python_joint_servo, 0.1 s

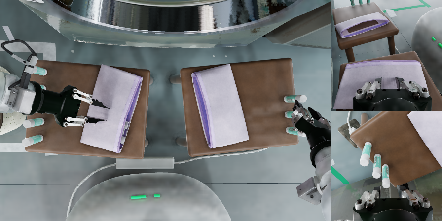R joints 16 11 -69 123 -55 2 -64, 441 -373 352, 49 -22 -84, 43 90 2, 36. L joints 0 -39 53 -78 -30 -6 66, 424 113 287, -20 -68 -71, -96 29 0, 30. Camera 452 -2 956, -3 -6 -100, 0 -100 6
right.servo_j([0.271, 0.191, -1.208, 2.144, -0.953, 0.039, -1.120])
right.gripper.move(0.036)
left.servo_j([0.004, -0.678, 0.933, -1.357, -0.516, -0.106, 1.156])
left.gripper.move(0.030)

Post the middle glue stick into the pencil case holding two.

right.servo_j([0.263, 0.186, -1.219, 2.135, -0.980, 0.052, -1.105])
